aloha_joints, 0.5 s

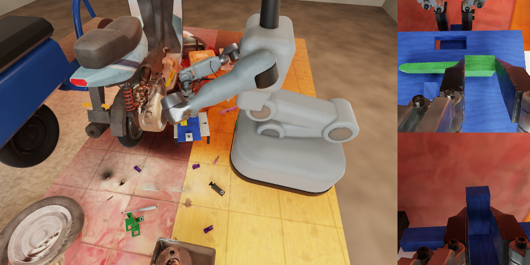R joints -36 60 -18 68 149 1 69, 413 -161 57, -9 26 -96, -94 -33 0, 18. L joints -3 -66 94 -91 -70 10 -12, 367 -107 139, 22 -61 -77, -94 -33 0, 25. Camera 63 880 1126, 16 -63 -76, -97 -25 0
[-0.044, -1.154, 1.632, -1.596, -1.223, 0.174, -0.217, 0.25, -0.632, 1.048, -0.312, 1.194, 2.595, 0.023, 1.203, 0.18]

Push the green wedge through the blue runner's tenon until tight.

[-0.044, -1.154, 1.632, -1.596, -1.223, 0.174, -0.217, 0.00, -0.634, 1.042, -0.307, 1.207, 2.598, 0.028, 1.212, 0.00]
